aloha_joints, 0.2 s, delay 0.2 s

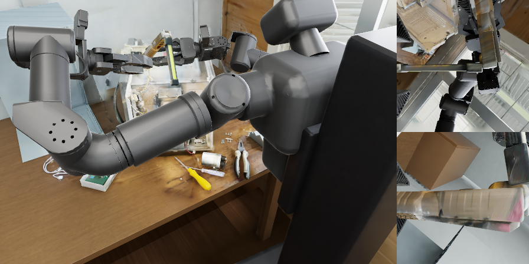R joints -56 -14 58 -88 -16 -1 27, 494 254 404, 17 99 -2, 78 -12 62, 30. L joints 45 80 74 -110 80 69 -74, 324 307 450, 14 -93 -34, -73 -33 60, 57. Camera -489 473 870, 72 -29 -63, -38 -93 0
[0.791, 1.392, 1.300, -1.915, 1.403, 1.200, -1.285, 0.53, -0.979, -0.252, 1.018, -1.535, -0.273, -0.013, 0.471, 0.28]

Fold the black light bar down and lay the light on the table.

[0.785, 1.398, 1.303, -1.905, 1.423, 1.218, -1.272, 0.51, -1.000, -0.246, 1.032, -1.507, -0.276, -0.043, 0.467, 0.00]
